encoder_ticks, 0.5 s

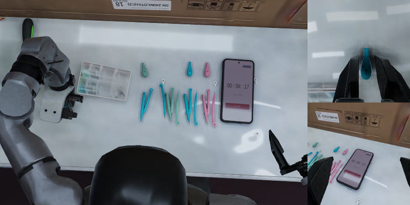R joints 22 -20 -69 -36 32 42 73, 165 -282 185, 90 36 -25, 37 -93 -3, 82. L joints -82 51 -93 42 54 -84 -22, 220 216 15, -30 4 -95, 14 99 0, 18. Camera 74 -10 900, 18 1 -98, 4 -100 0
2302,1824,1265,1641,2411,2524,2874,82,1117,2631,989,2527,2667,1097,1798,18

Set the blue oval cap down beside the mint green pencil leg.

2302,1824,1265,1641,2411,2524,2874,82,1121,2621,983,2530,2675,1100,1802,17
